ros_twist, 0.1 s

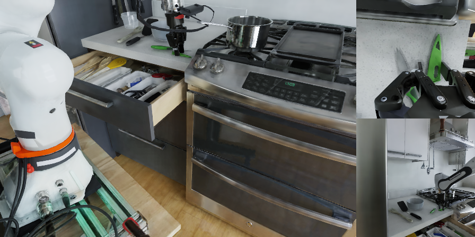R 617 197 13, 5 -13 -99, -94 -34 0, 41. Camera -59 -518 363, 55 59 -59, 73 -68 -1

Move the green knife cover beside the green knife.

twist: {linear: {x: 0.006, y: 0.057, z: 0.105}, angular: {x: -0.26, y: -0.10, z: 0.21}}
gripper: {position: 0.040}
